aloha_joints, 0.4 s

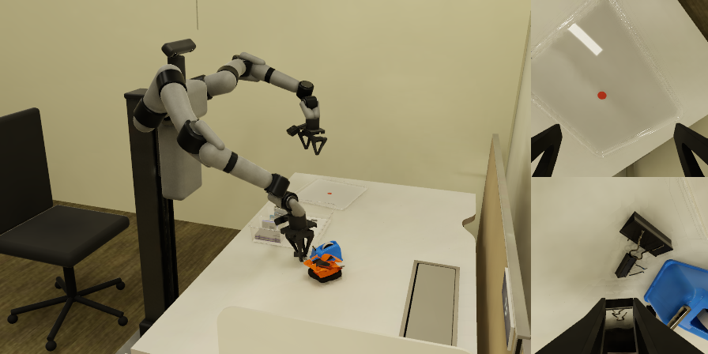R joints -53 34 -70 -67 -41 -20 -49, 507 -174 40, 16 2 -99, 57 82 11, 22. L joints -18 97 -19 -110 -16 -41 -64, 362 413 196, 0 0 -100, -71 70 0, 89. Camera 943 -1638 850, -34 88 -34, 93 36 0
[-0.319, 1.695, -0.324, -1.913, -0.285, -0.716, -1.126, 0.99, -0.922, 0.597, -1.217, -1.178, -0.715, -0.342, -0.852, 0.24]

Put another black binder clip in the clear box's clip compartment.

[-0.319, 1.695, -0.324, -1.913, -0.285, -0.716, -1.126, 0.99, -1.037, 0.700, -1.247, -1.327, -0.594, -0.325, -0.945, 0.17]
